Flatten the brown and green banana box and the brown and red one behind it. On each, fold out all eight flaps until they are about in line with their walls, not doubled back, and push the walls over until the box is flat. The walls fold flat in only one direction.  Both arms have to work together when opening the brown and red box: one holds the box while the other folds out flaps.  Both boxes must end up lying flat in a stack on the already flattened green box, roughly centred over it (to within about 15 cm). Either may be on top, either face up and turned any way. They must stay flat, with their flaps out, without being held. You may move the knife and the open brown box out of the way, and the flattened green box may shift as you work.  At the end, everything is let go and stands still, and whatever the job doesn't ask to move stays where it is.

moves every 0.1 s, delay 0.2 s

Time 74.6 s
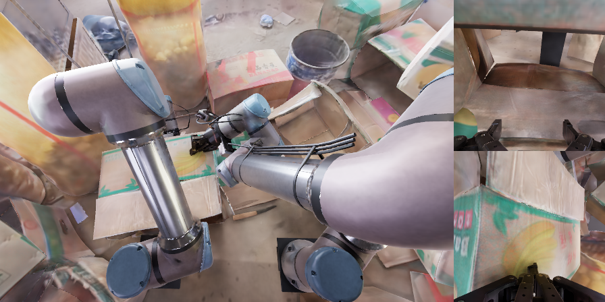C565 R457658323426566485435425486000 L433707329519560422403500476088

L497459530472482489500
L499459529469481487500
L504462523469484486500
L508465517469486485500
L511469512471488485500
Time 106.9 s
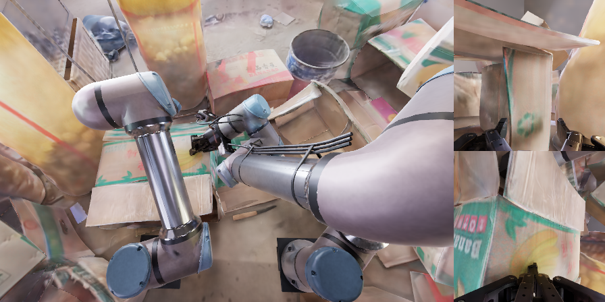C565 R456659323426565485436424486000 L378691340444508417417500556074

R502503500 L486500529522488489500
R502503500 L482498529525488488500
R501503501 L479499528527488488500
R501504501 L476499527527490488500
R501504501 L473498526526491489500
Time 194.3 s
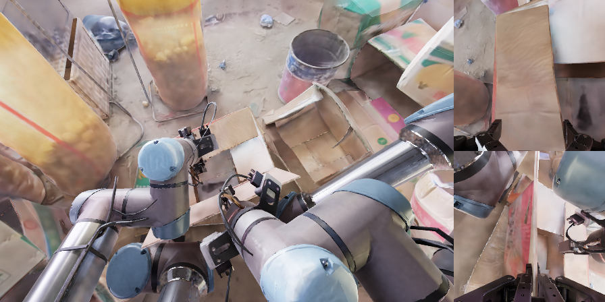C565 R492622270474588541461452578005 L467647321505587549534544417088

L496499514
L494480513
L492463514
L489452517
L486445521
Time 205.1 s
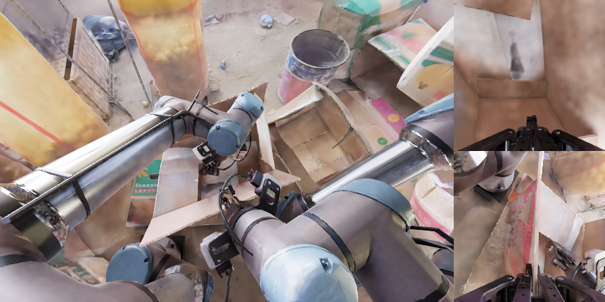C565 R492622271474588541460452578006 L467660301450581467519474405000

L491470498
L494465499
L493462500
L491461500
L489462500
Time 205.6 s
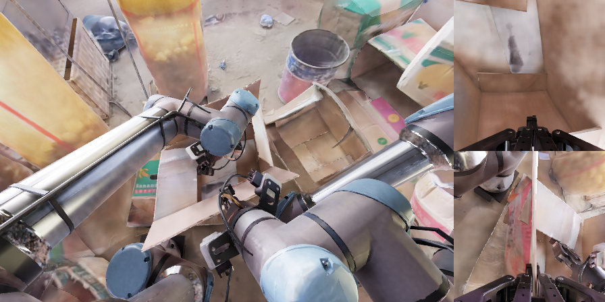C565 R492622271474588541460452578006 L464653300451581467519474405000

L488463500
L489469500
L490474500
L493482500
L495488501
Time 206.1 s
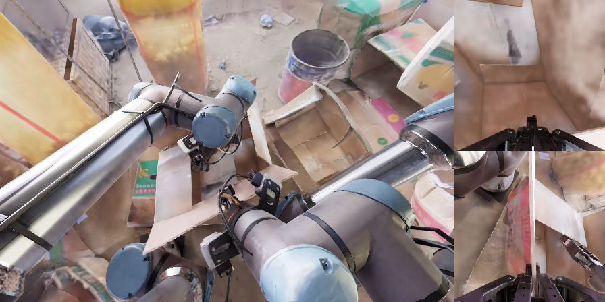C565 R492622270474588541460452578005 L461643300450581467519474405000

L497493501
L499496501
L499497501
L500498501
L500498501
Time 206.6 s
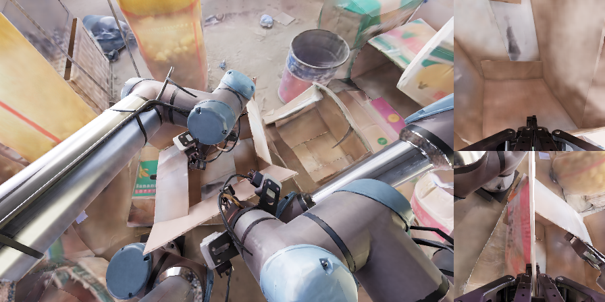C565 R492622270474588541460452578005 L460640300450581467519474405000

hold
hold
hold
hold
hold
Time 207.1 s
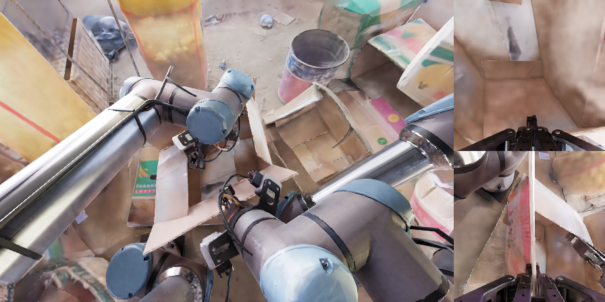C565 R492622270474588541460452578005 L460640300451581468519474405000

hold
L499499498
L497498496
L493494489
L490490482
L486487477
L483484475
L479481476
L475478477
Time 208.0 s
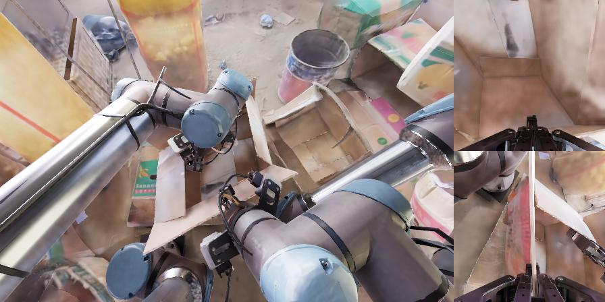C565 R492622270474588541460452578005 L457637296451581468519474405000

L471477479
L468476479
L464478478
L462480477
L462483476
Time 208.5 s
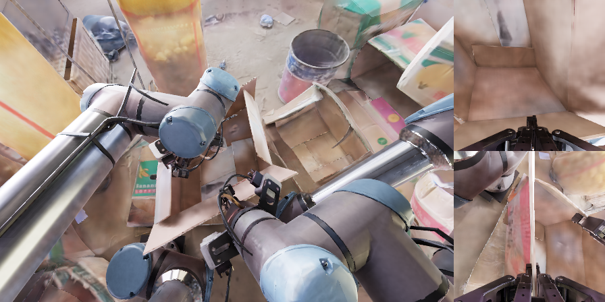C565 R492622270474588541460452578005 L448629290451581468519474405000

L462486475
L465490475
L467493475
L469496476
L470497476
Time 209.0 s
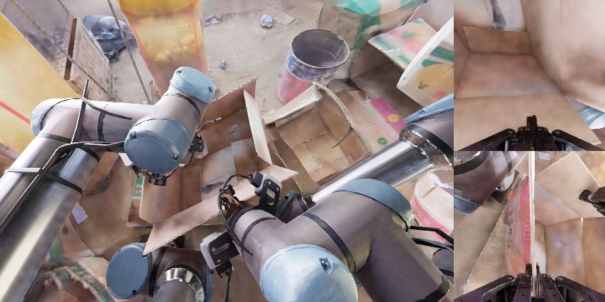C565 R492622270474588541460452578005 L437625283451581468519474405000

L475498480
L480499484
L487500489
L492501493
L496501496
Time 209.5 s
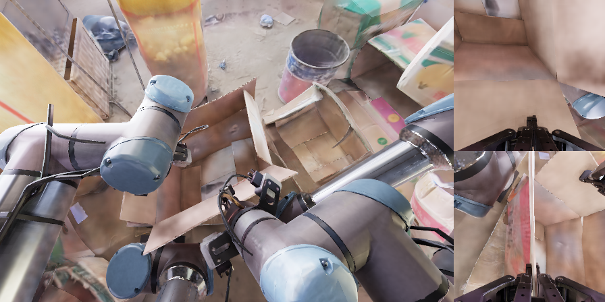C565 R492622270474588541460452578005 L430624278451581468519474405000

L498501498
hold
hold
hold
L503502504500501500500
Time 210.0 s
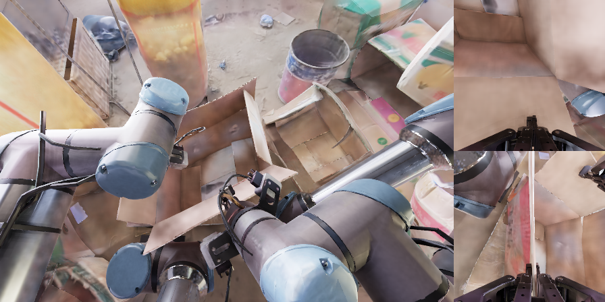C565 R492622270474588541460452578005 L429624277451581468519474405000

L506502509
L514503520501503501500
L521504530502505502500
L522504539504506502500
L520505544504506502500
L511505550504506502500
L503506554504506502500
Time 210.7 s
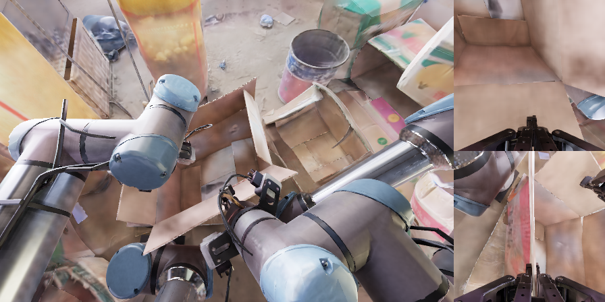C565 R492622270474588541460452578005 L434626286448581472515477404000

L494505551503506502500
L488505547503505501500
L482504534502504501500
L478504521
L476503510
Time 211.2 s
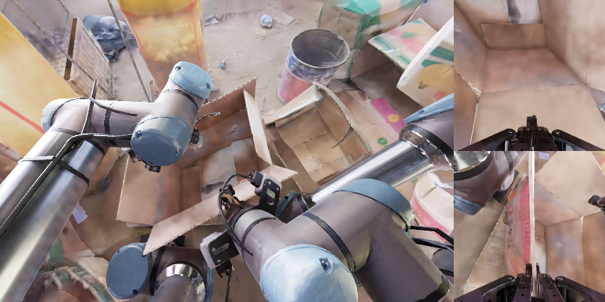C565 R492622270474588541460452578005 L432627300445581478510480403000

L474504501
L473503497
L473503494
L473503494
L474503493
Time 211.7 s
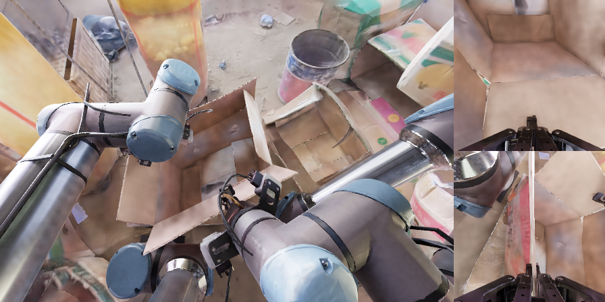C565 R492622270474588541460452578005 L426628301445581479509480402000

L474502493
L474502493
L478502494
L482502495
L488501497
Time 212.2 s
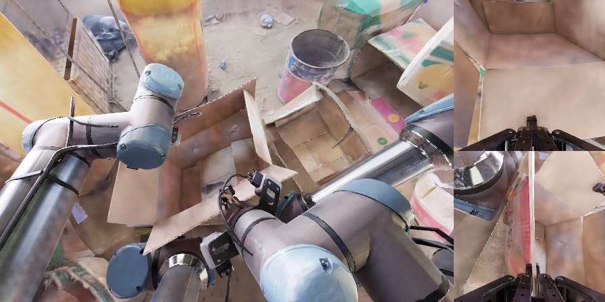C565 R492622270474588541460452578005 L417629299445581479509480402000

L493501498
L496500499
hold
hold
hold
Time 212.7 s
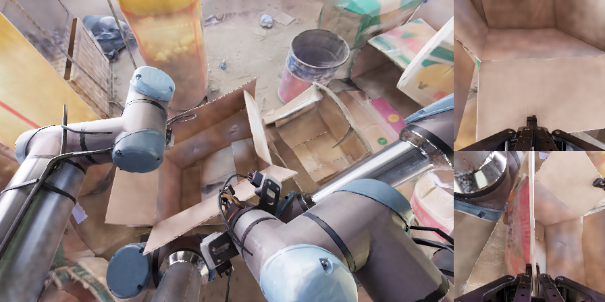C565 R492622270474588541460452578005 L415629299445581479509480402000

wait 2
L501494501
L501488501
L500471501
R500499501 L500455501
R501498502 L496443504
R501497503 L492436506
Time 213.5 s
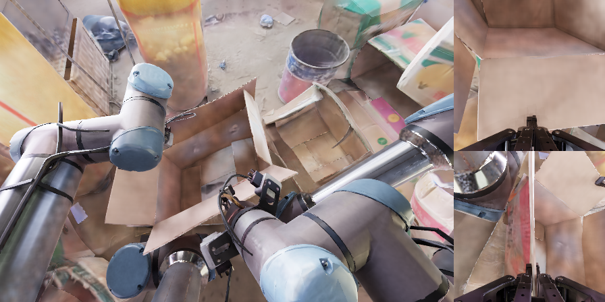C565 R492622271474588541460452578005 L414624299445581479509480402000

R502495505499500499495 L482433514
R503494506 L473432521
R504491509497500499495 L467435526
R506490511497500498495 L463438530
R509487515496500498495 L463448526501500498500
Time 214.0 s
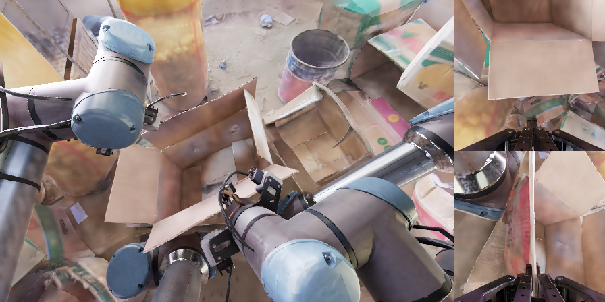C565 R492621272475588540460453579005 L410606303445581479509481402000

R511485519495500498495 L463458523501500496500
R514482523494500497495 L467472516502500494500
R515480526493500497495 L471483510503500492500
R516479529493500497495 L473491507504500491500
R515478532493500497495 L474495504505500490500
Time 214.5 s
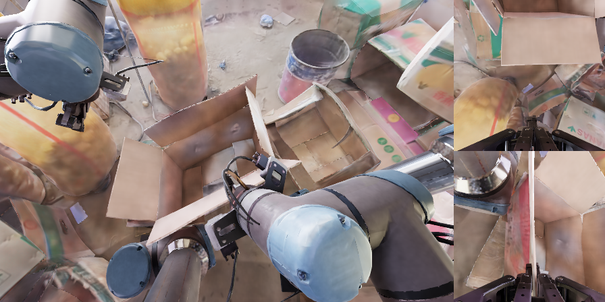C565 R496617277477591535459458581005 L399593310448583479508481402000

R514477534492501496495 L476500503505500490500
R513477536492501496495 L478502502505500490500
R508477538491501496495 L483511503505500490500
R503477540491501496495 L488519504505500489500
R494475545489501495495 L493527504505500489500
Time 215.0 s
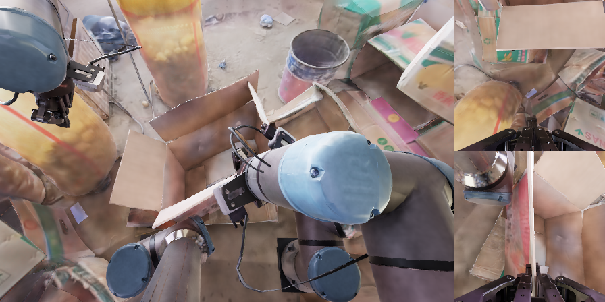C565 R501610288481594527458468585005 L392593311458589483507485401000

R486473549487501494495 L497534504505500489500
R478472553486501493495 L499538505505500488500
R473473556485501493495 L500540505505500488500
R471476557485501492495 L501541505505500488500
R469478557485501493495 L501541505505500488500
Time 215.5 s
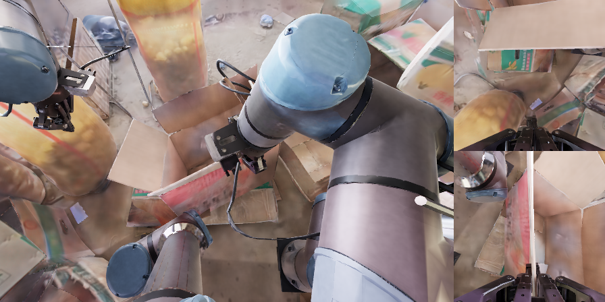C565 R497601302487598514458482589005 L390603312469594488505489401000

R470481554485501493495 L502540505505500489500
R471484551486501493495 L502540505505500489500
R475487542488501494495 L501533504505500491500
R480490535490501495495 L501527503504500493500
R486494523494500497495 L501518502503500495500
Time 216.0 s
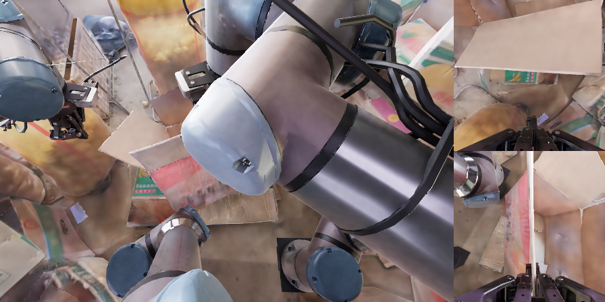C565 R489596317494600500458497591005 L391614314479597492504492400000

R492496514496500498495 L501511502502500497500
R495498508 L501506501
R498499504 L501503501
hold
hold
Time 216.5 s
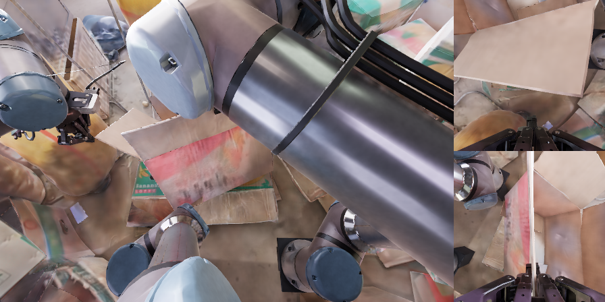C565 R486594323496600495458503591005 L391618314483598494504495400000

hold
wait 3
L504499500
L508498501499500499500
L519496503498501497500
L530493505498501495500
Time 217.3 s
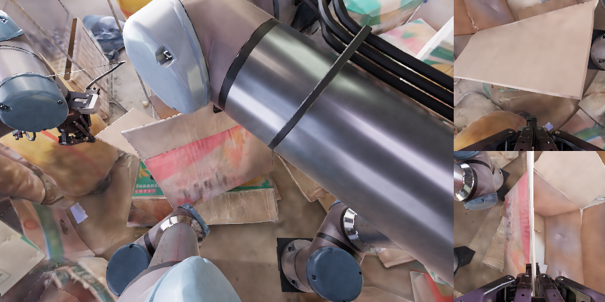C565 R486594323496600494458504591005 L392618314484598494504495400000

L536489508498501495500
L540486511498501495500
L540481515498501496500
L539478518
L538476520
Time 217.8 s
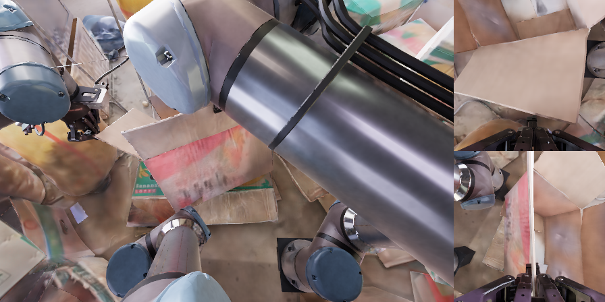C565 R486594323496600494458504591005 L401616316488599492503492400000

L537476521
L540478520
L542480519
L542484517
L540486515
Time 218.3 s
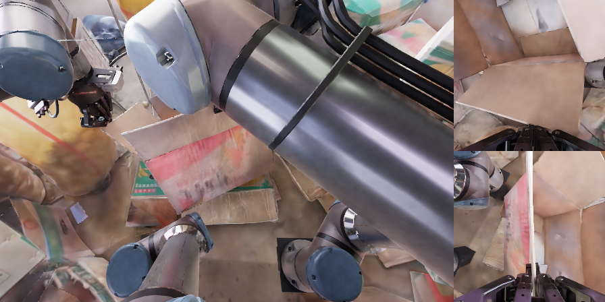C565 R486594323496600494458504591005 L414608322489599491502492400000

L523489511
R499500500 L507492507
R495498500 L480495504
R492497501499501499495 L458498503
R484494502498502497495 L442501509
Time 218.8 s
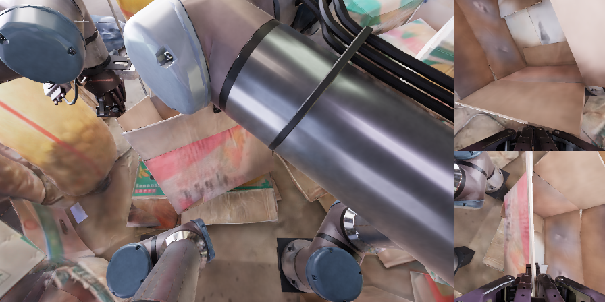C565 R486594323496600494458503591005 L420605325489599491502492400000

R478492503497503495495 L434504517
R474490504497503494495 L429508527
R471489505497504494495 L427511535
R470489505497504494495 L433514536502500499500
R470490505497505494495 L439517534503500497500
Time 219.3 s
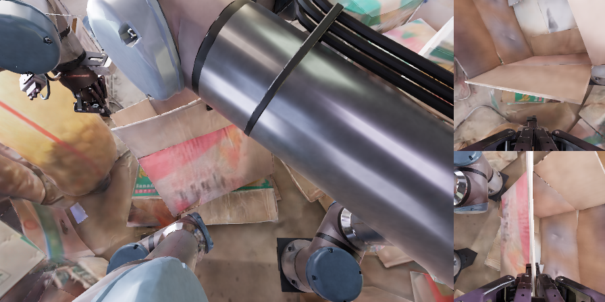C565 R479591324500600492461507592005 L401607331489599491502491400000

R470492503497507494495 L449520530505500495500
R471494502498510495495 L456522526506500494500
R471496500498513495495 L467519520506500494500
R472498499499515496495 L475516515505500495500
R473499498499516496495 L484511510503500496500
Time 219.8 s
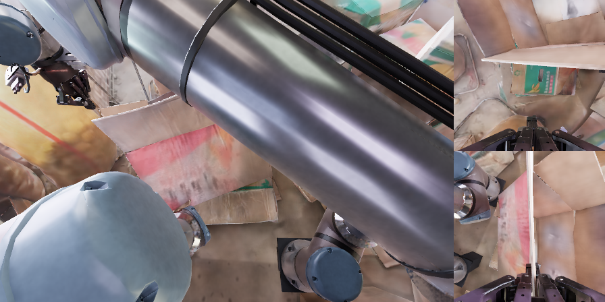C565 R470589325505599489470512595005 L386613340494600496502496400000

R474500498499516497495 L490507506
R478502497500516497495 L495504503
R481503496500515498495 L497502502
R486505496501515498495 L498500502
R489506495501514499495 L498500501
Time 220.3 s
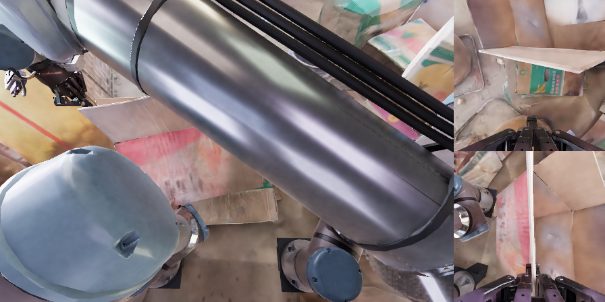C565 R464588325506599488484513598005 L383615342497600498502498400000

R491507495501514499495
R494508495501513499495
R495507496501511499495
R497505496501509500495
R498503498500506500495
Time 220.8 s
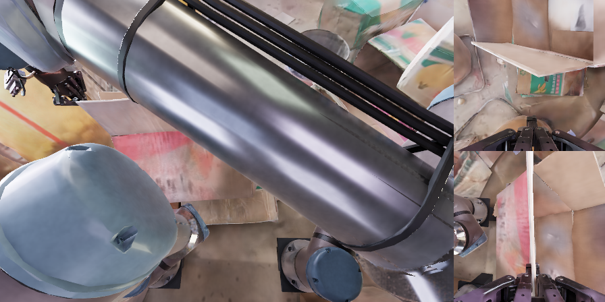C565 R461590324505599488499512599005 L383615343497600498502498400000

R499502498500503500495
hold
hold
hold
hold
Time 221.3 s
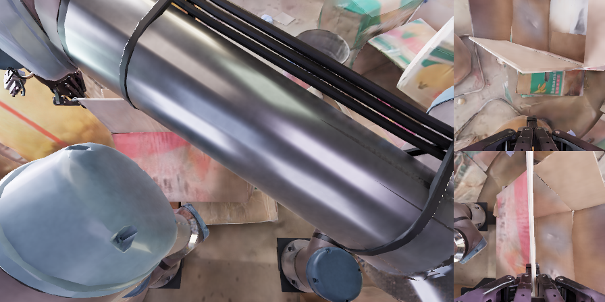C565 R460591323505599488504512599005 L383615343497600498502498400000

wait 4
R498502500
R496503499
R492507497
R488510495500500499495
R485513496
R484515497
R487514505
R489513512
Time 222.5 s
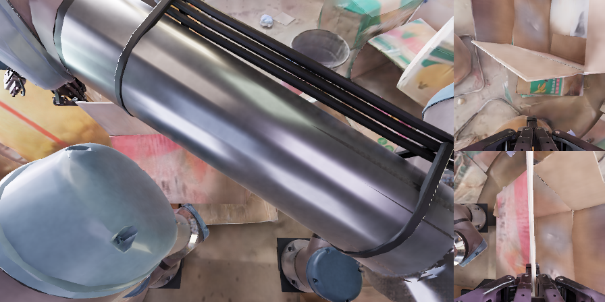C565 R456594322505599488504512599005 L383615343497600498502498400000

R493511522
R496510530499500498495
R498509541
R499508549498500498495
R500509557
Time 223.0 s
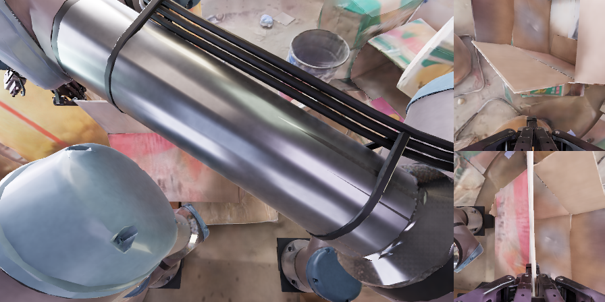C565 R454595327505599488503512599005 L383615343497600498502498400000

R501511562497500499495
R501512563
R501513562
R501512553
R500510545
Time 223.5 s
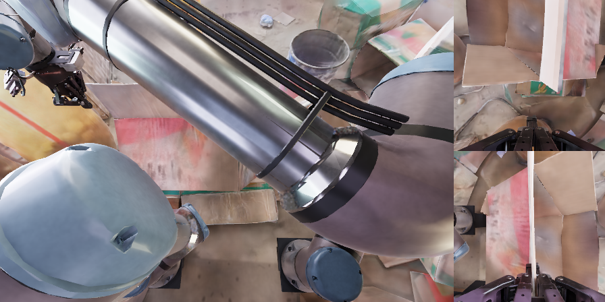C565 R455598346506599486503514599005 L383615342497600498502498400000

R500507531
R500505520
R501503511
R501502506
R501501503
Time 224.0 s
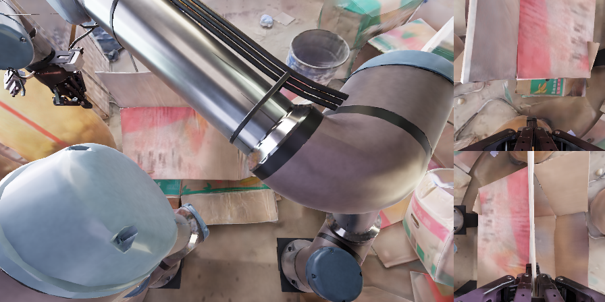C565 R455600355505599485503515599005 L383615342497600498502498400000

hold
hold
hold
hold
hold
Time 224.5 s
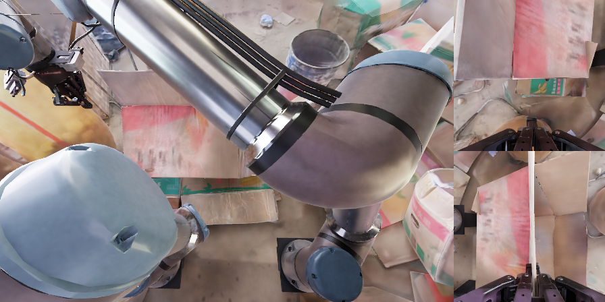C565 R455600356506599485504515599005 L383615342497600498502498400000

hold
hold
hold
hold
hold
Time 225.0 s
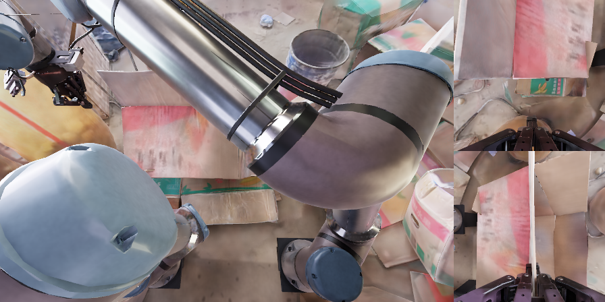C565 R455601356506599485504515599005 L383615342497600498502498400000

hold
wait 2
R500502504499500500495
R500504508
R501509519 L499504499501500499500
R502514529 L498509498502500497500
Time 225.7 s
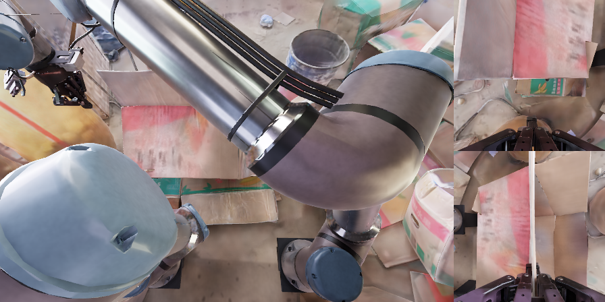C565 R455600356505599485503515599005 L383615342497600498502498400000

R502518537498500499495 L495525494504500492500
R503521542 L492539489506500487500
R503523544 L489552486508501482500
R504525544 L487560483509501479500
R504526543 L489564483510501477500
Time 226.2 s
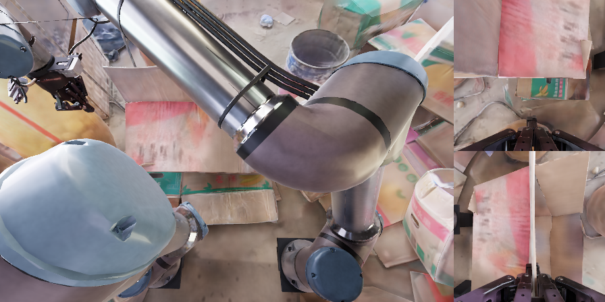C565 R456605367506598484503516599005 L381623340507600502501502400000

R504527542 L491566483510500476500
R504527539 L500564484511500475500
R504528537 L508562486511500475500
R504527534 L517559487511501475500
R503527532 L523557489511501474500
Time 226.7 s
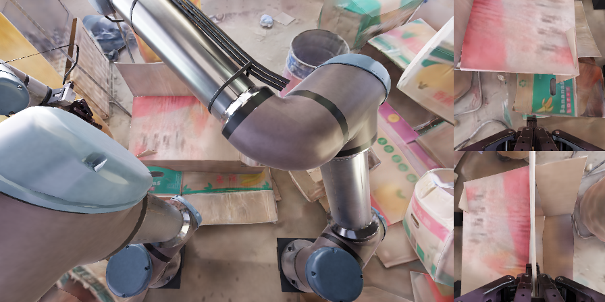C565 R457612378506598483503516599005 L379641336530595510502510400000

R503523526499500500495 L527557489511501474500
R503519521 L531558489511501473500
R502514514 L531556490511500473500
R502510508 L530554490511500474500
R501508504 L525544492509500479500
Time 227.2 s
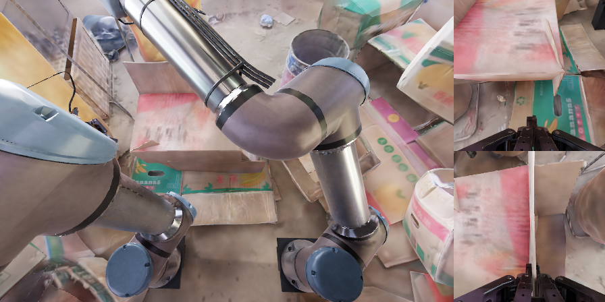C565 R458617386505598483503516599005 L387658332555582518504519402000

R501506502 L520535494507500483500
R501505501 L513523496505500489500
R501505500 L508514497503500493500
R502505500 L504508498501500496500
R502505500 L502504499
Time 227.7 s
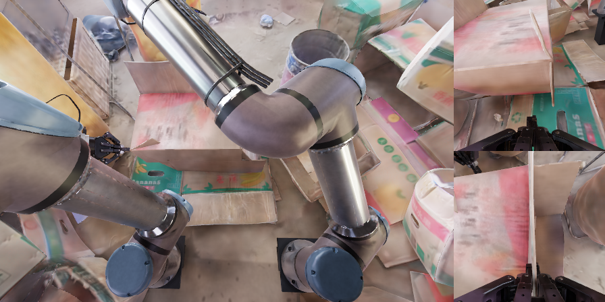C565 R458618387505598483503516599005 L393669330569568524508525404000

R502505500 L501502499
R502505500
R501504499
R501504499
R501504499
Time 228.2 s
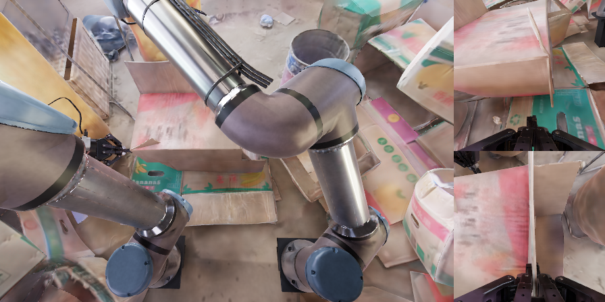C565 R458618387505598483503516599005 L393670330570567524509525404000

R501504499
R501504499
R502504499
R501504499
R501504500 L503502499
R501504500 L506503498501501500500
R501503500 L515508496502502500500
R501503500 L523511493503503500500
R501502500 L528512496503503500500
R502501500 L531511500503503500500
L530508506
L529505511
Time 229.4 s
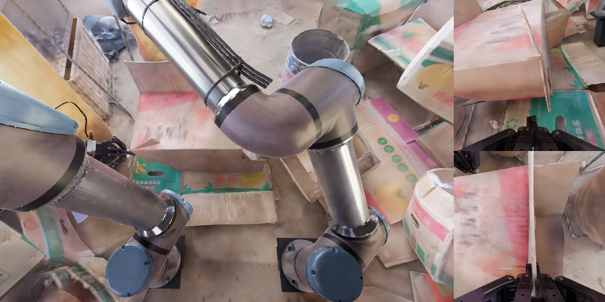C565 R458618387505598483503517599005 L400673328571566524507527404000

L525504507
L521504501
L515506485
L510507472
L506505459
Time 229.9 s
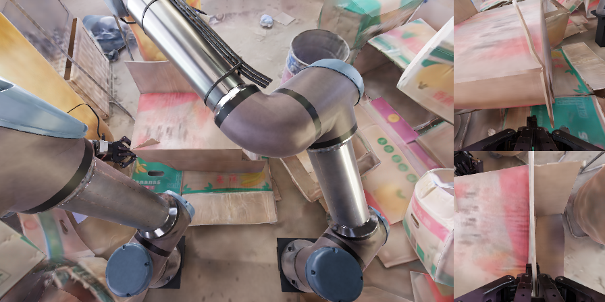C565 R458618387505598483503517598005 L407675329572566524506528404000

L504503449
L503494443
L503486440
L503477441
L502471444
